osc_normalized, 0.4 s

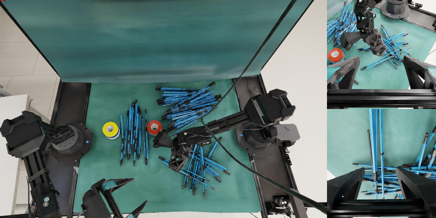R -129 -67 91, -22 -3 -97, 84 -52 -17, 44. L -258 96 365, 49 -76 -43, -84 -55 1, 70. Camera -287 19 980, 43 -2 -90, -4 -100 0

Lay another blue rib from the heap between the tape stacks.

[-0.053, -0.004, -0.158, 0.010, 0.012, 0.004, -0.28, 0.000, 0.000, 0.000, 0.000, 0.000, 0.000, -1.00]
